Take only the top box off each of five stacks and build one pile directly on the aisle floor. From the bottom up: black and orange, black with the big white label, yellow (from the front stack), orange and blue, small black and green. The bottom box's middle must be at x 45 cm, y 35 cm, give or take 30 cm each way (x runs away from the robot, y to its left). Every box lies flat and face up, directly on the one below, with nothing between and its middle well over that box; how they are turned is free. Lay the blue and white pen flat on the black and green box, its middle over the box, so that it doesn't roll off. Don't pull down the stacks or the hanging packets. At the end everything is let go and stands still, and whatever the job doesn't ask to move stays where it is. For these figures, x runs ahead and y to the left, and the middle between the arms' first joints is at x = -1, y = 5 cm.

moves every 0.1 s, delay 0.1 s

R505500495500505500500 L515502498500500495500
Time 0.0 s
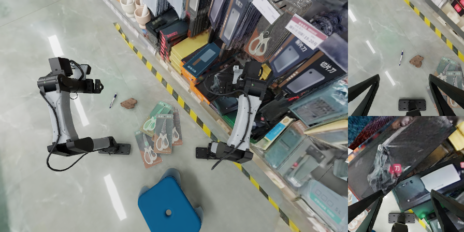C570 R566669343501588547600503493098 L388666351502587549600500496098

R509500490500510500500 L530503497501499490500
R512501485500514500500 L542504495501498485500
R515499481501518499500 L547501493502497482500
R517496479502519499500 L548498493504496480500
R517495479502520498500 L548498494504495480500
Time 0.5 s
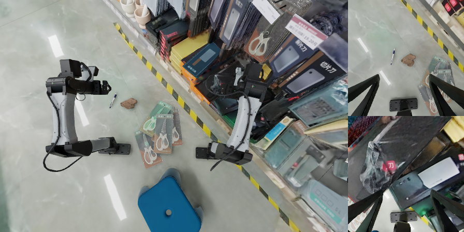C570 R569671340506589545598503481098 L402669350513587547599488495098

R518496480502520499500 L549498495504495479500
R517498479501520499500 L550497497504495478500
R517498479501520499500 L548497498503495478500
R516498478501520499500 L548496498503494478495
R516498477500520499500 L549495498503494478495
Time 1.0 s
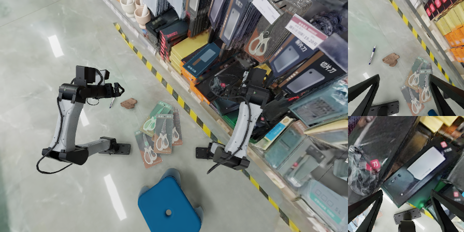C570 R575670334516588544592503461098 L420672347529583548595468498096

R516499477500520499500 L548495498504495478500
R516500476500520499500 L548494499504494478500
R516501474499521499500 L548493500504494478500
R515500474499520499500 L547491501504494478500
R515500474499520499500 L546491502505493478500
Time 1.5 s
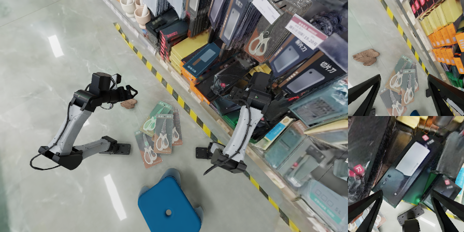C570 R581670329526588540582502442098 L439675343546575548585448499094

R515501473499521499500 L545490503505493478500
R514501473499520499500 L544489503505493478500
R514501472499520499500 L544487504505492477500
R514500472499520499500 L545486504506492477500
R514501473498520500500 L545485504506492477500
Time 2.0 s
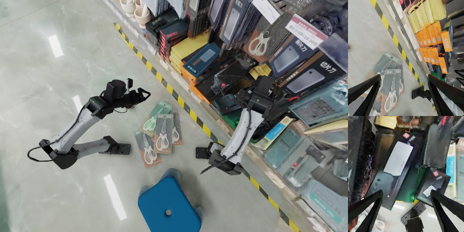C570 R587670323535587534567502426098 L457678341559564550573432502094

R513501473498520500500 L545485505506492476500
R513501473498520499500 L546486506505492476500
R513500473498520499500 L546488506504493477500
R513501472499520499500 L547488506504493477495
R513501472499521499500 L547487505504493476495
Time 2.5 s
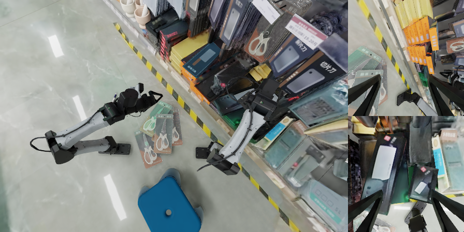C570 R593670317541587526550502413098 L475680339569549553557418503092

R512501472498520499500 L546486504504493476500
R507500478498515499500 L546486504504493476500
R503500483498510499500 L546484504504494475500
R500500487498506500500 L545484503504494475500
R499500488498505500500 L545484502504494475500
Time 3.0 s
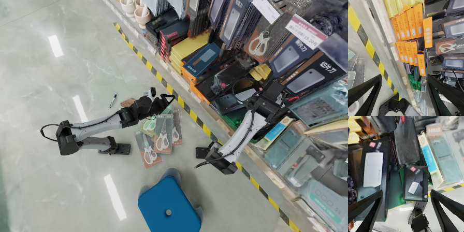C570 R596671313545587520537503407098 L493682338575534556539408504089

R499500488498504500500 L544484501504494475500
R499500489498504500500 L541483501504494476500
R499499490498503499500 L529481502503495479500
R498499493 L524476503503495480500
R499499496 L521472503503496481500
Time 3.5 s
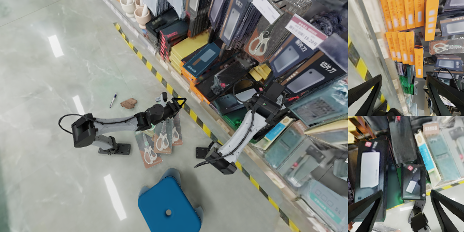C570 R596671310545587517534501406098 L507686336578520559522403504089

L522475501503497482500
L521477500503498484500
L518476500503498485500
L516476501503498487500
L514476501502498488500
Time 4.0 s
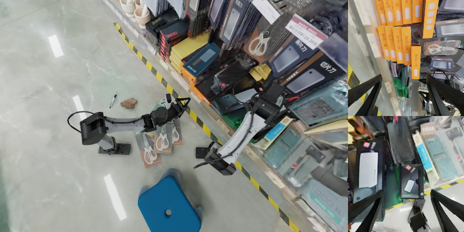C570 R596670309546587517533500406098 L513685336579511561512401502089

L514478500502498489500
L514481500502498489500
L513483499502498490500
L509484500501499491500
L506483500501499492500
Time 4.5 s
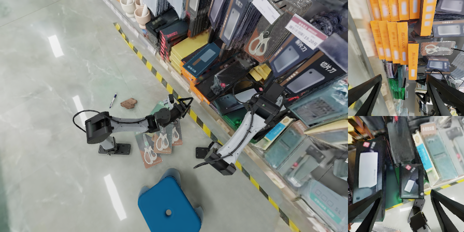C570 R596671309546587517533500406098 L517685336578507562507400502089

L505482501501499493500
L505483501501499493500
L505484500501499494500
L505485500501499494500
L504487500501500495500
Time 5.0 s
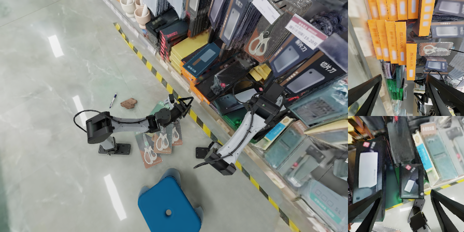C570 R596671309546587517533500406098 L518682336578503563503400502089

L502493500501500497500
L501498500
hold
hold
hold
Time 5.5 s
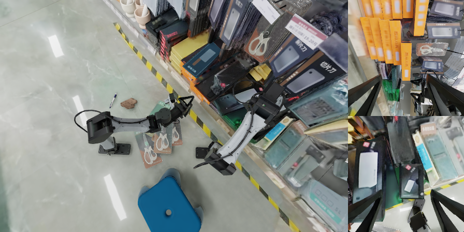C570 R596671309546587516533500406098 L518680336578501563500400501089

hold
L514499496
L528499493
L539500494500501501500
L540506497
L533509508499500504500
L526512515499500506500
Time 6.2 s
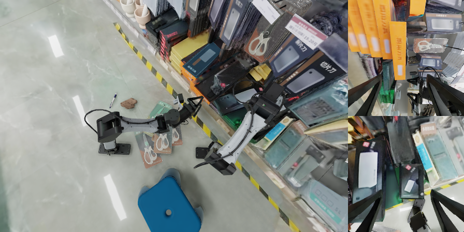C570 R596671309546587516533500406098 L533676334579495561494400499089

L518515516498500507500
L515516515498500507500
L512516516498500507500
L510517517498500507500
L507517515498500507500
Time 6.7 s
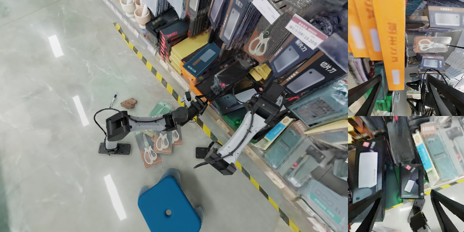C570 R596671309546587516533500406098 L540676338578495562494400499089

L507517513498501507500
L507516512498501507500
L506516510498501506500
L501514507498501506500
L497513504498501506500
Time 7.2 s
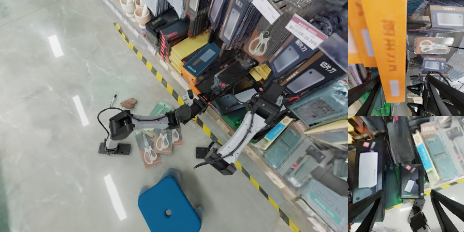C570 R596671309546587516533500406098 L543676340578496563495400499089

L496513504498501506460
L496513504498501506460
L496512504498501506460
L496511504499501505465
L496507504499501504475
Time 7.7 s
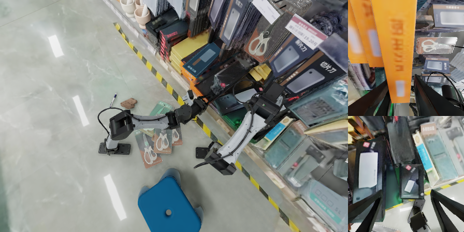C570 R596671309546587517533500406098 L543678340578499563499400500029

L496504504500501502487
L496504504500501502487
L496504503500501502487
L496503502
L497501501
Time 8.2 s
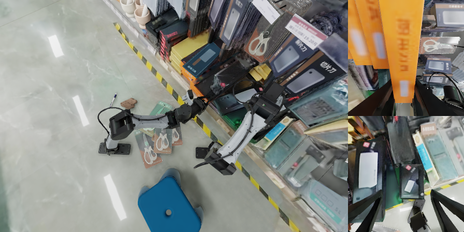C570 R596671309546587517533500406098 L543679341579499562499400500029

L497501501
L498501500
L498501500
hold
hold
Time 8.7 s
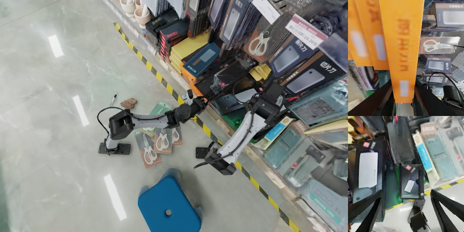C570 R596671309546587517533500406098 L542679341579499561499400500029

hold
hold
L494500486500497502490
L489499472500495501490
L487499470500493501490
L488498463500492501490
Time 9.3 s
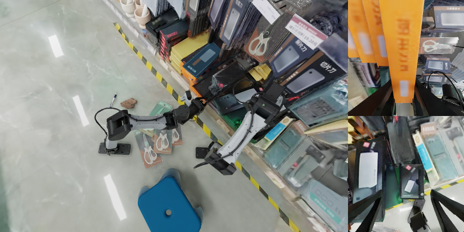C570 R596671309546587517533500406098 L539679336577501564500400501029

L488497460500491500490
L488497464500492500490
L486496463501492499490
L483495463501492499490
L483494468501492499490
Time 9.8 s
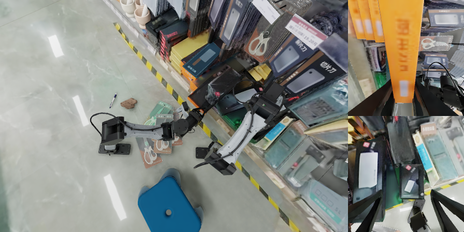C570 R596671309546587517533500406098 L534679322572502569502400501029

L478492468501493498490
L474491469501494497490
L472490471501495497490
L468488472501497496490
L465487474500498496490
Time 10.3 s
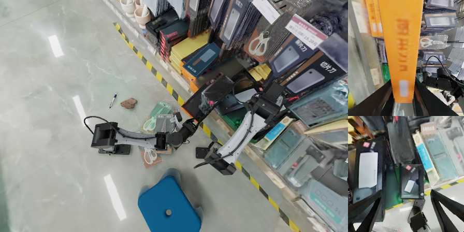C570 R596671309546587517533500406098 L525679309570503571505400500030

L461485475500500495490
L473485483500499494490
L473484483500499494490
L472484481500500493490
L464484476500501494490
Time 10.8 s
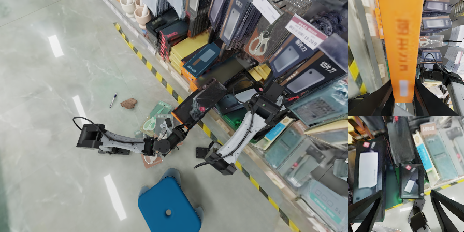C570 R596671309546587517533500406098 L512678302572504570506400499029

L473483482499500493490
L473483483499500493490
L471483482499500493490
L463483477499501493490
L473483482499500493490
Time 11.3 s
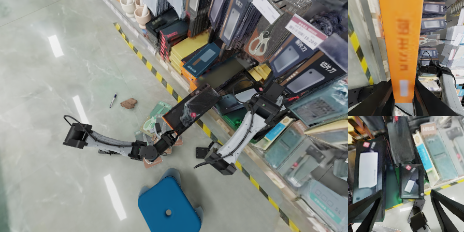C570 R596671309546587517533500406098 L498678293575504566507400498029

L472484488499498492490
L467486492498496492490
L458486492498495492490
L468485496498494493490
L471487508498490492490
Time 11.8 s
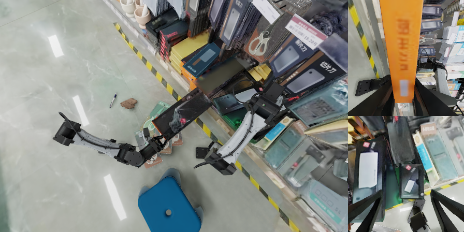C570 R596671309546587517533500406098 L485679289575504566508400497029

L471489517497487491490
L464494522497485490490
L466493529497482489490
L471494535497480488490
L476494538497480488490
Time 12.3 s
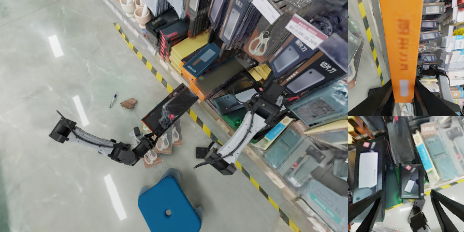C570 R596671309546587517533500406098 L474684297565504576511401496029

L477494541497479487490
L477493540497479487490
L479493539498480486490
L480495538498481486490
L481497538499481487490
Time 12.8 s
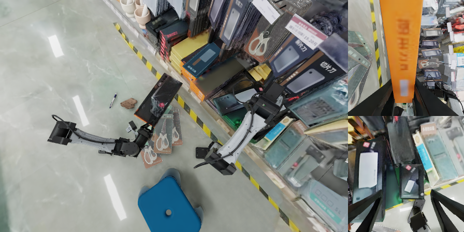C570 R596671309546587517533500406098 L464689313544503590510401498029

L482499538500482488490
L485499538500483488490
L488499539501483488490
L491497539501485488490
L498493526501491487490
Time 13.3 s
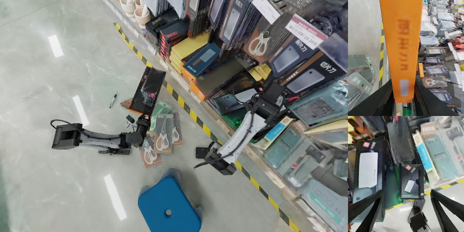C570 R596671309546587517533500406098 L456696330520503598512401501029

L502491526502492487490
L505492531503492486490
L505495540503490486490
L506487531504492485490
L512480531505493482490
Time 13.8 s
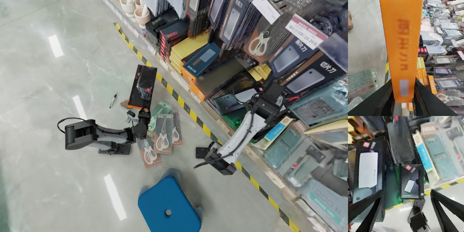C570 R596671309546587517533500406098 L451703342505507600517402506029

L515479535506493481490
L516484544506491483490
L512485533506493484490
L513485533507493485490
L515484536508493484490
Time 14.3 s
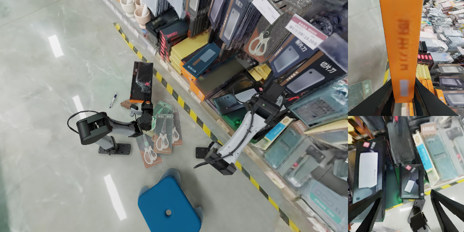C570 R596671309546587517533500406098 L452706354496508600514401508029

L517485546508490484490
L513483535508493485490
L512484534508493486490
L512487537508492487490
L514491546508490488490
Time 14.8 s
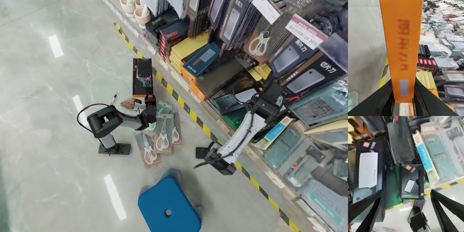C570 R596671309546587517533500406098 L455708367486507599510401509029

L511490536507492489490
L509496533506492490490
L510502533505492490490
L511507538504491490490
L507516529502492491490
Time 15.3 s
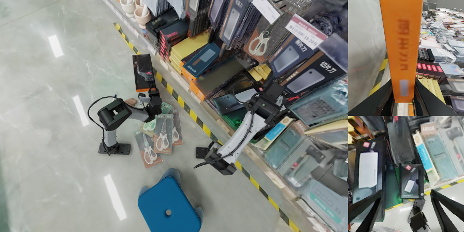C570 R596671309546587517533500406098 L458712381477508597506401510029

L504518518501494491490
L504518511501496491490
L506509509502496491490
L507505509503497490490
L506501509505496490490
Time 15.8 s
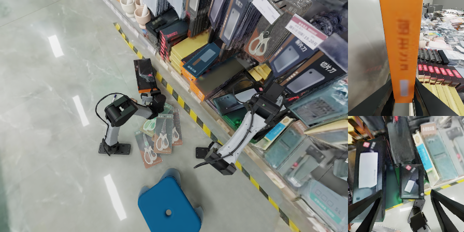C570 R596671309546587517533500406098 L458723384475516595505402518029

L505501509505496491490
L504501508505496492490
L504499508505495492490
L504498509506495492490
L504501508505496493490
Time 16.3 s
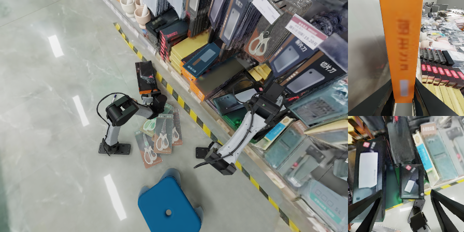C570 R596671310546587517533500406098 L458726384475518595501402519029

L503504508504496494490
L503503507504496496490
L503503507503496497490
L503503506503497498490
L502502506503497498490
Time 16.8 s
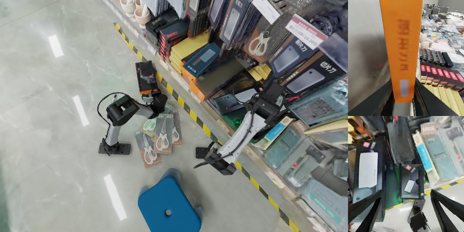C570 R596671310546587517533500406098 L458726384475518595498402518029

L502503506503497498490
L502503506503497498490
L501502505503497498490
L500501503
hold
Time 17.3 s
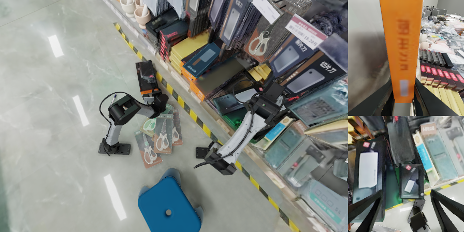C570 R596671310546587517533500406098 L459727386473517595496401516029

hold
L499498500
L498498500
L499498500
L499498500
L499498500
L499498500
L499498500
L499498500500499500535
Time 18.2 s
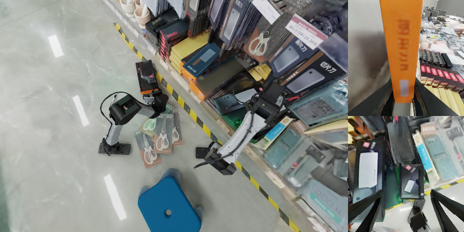C570 R596671310546587517533500406098 L459727386473517595495401516029

L499498500500499500535
L500499500500500500523
hold
L502500500
L502500500
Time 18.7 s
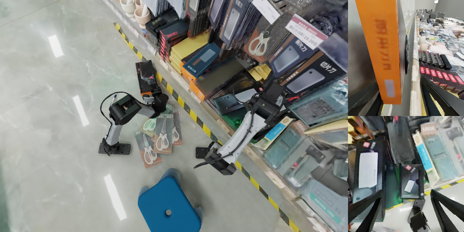C570 R596671310546587517533500406098 L458727386471516594496401515063

L504505500492504503500
L506511500486505507500
L507514500480507509500
L508514499477507509500
L507513496476507509500
L506511494475507510500
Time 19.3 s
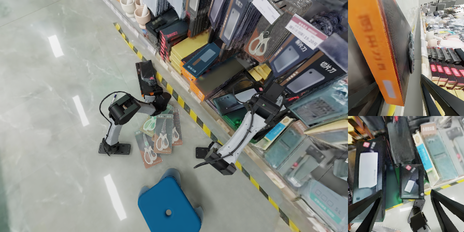C570 R596671310546587517533500406098 L460733387473531591508406534063

L508507482480507511500
L509501472485507511500
L511492463490507511500
L514484459493507512500
L514464459498507510500
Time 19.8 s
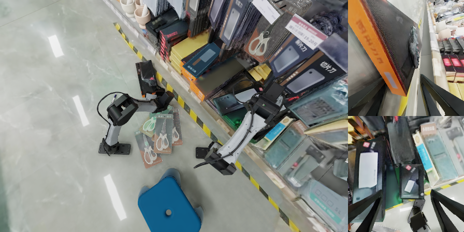C570 R596671310546587517533500406098 L464733381474542587523415548063

L511445463503505509500
L516443463503508505500
L524451461502513503500
L532470462499518502500
L534483464497520501500
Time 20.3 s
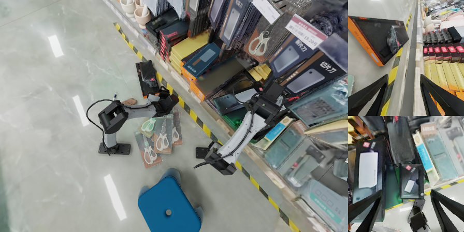C570 R596671310546587517533500406098 L475712370486535593527411538063

L526496470496518502500
L529500471495519499500
L534498470495521497500
L534496472496520496500
L537493469496521495500
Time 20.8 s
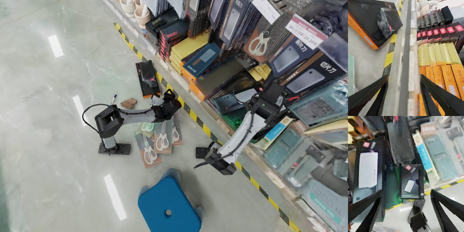C570 R596671310546587517533500406098 L486708362504537593533412533063

L538493468496522494500
L534495470496520495500
L537494469497522494500
L539493467497523493500
L535493469497521494500
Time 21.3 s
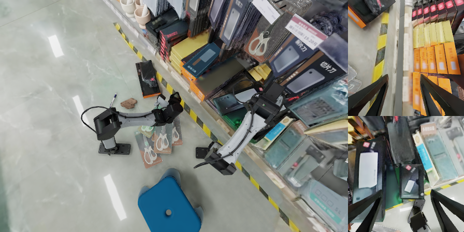C570 R596671310546587517533500406098 L498705355525537589533410528063

L538491467497522493500
L540488466497524493500
L537488468497522493500
L541485466497523492505
L545481464497524490505
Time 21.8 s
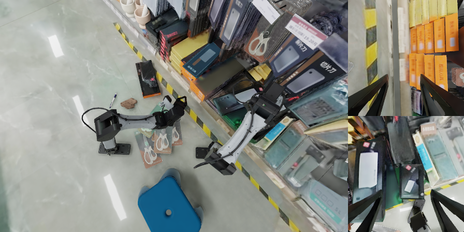C570 R596671310546587517533500406098 L509705347544538581535409524065

L542480467498522490500
L545480465498523490500
L546483463498524491500
L543486466498523492500
L545491464497524492500
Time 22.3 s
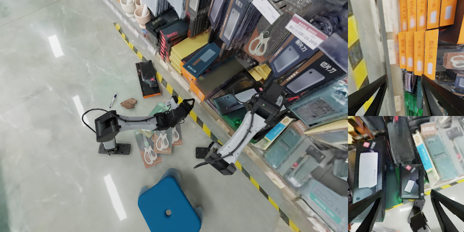C570 R596671310546587517533500406098 L521696340563533570529406518068

L543497464497524494500
L542498464497523494500
L533499468498519495500
L530497470498517495500
L528498471498516496500
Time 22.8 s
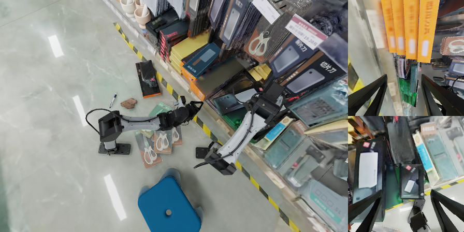C570 R596671310546587517533500406098 L531695334576531558527405515068

L527497472498516496500
L525498473498515496500
L522500474498514496500
L521500475499513496500
L520501475499512497500
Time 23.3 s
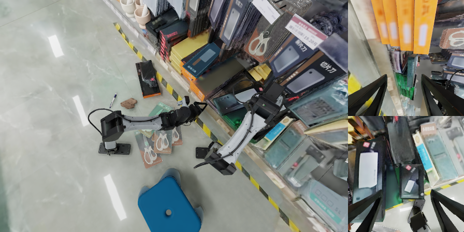C570 R596671310546587517533500406098 L536693332581529551526404514068

L520499475499512497500
L520498476499512496500
L517500478499511497500
L514502479499510498500
L512502480499509498500
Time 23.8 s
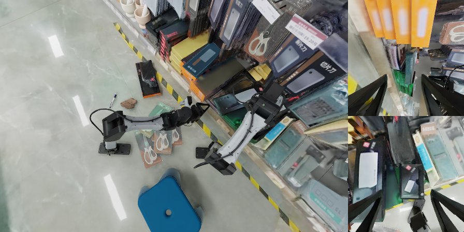C570 R596671310546587517533500406098 L539692330583528548525404513068

L512502481499508498500
L512502481499508498500
L511502482499507498500
L509502484499506498500
L506500490499504499500
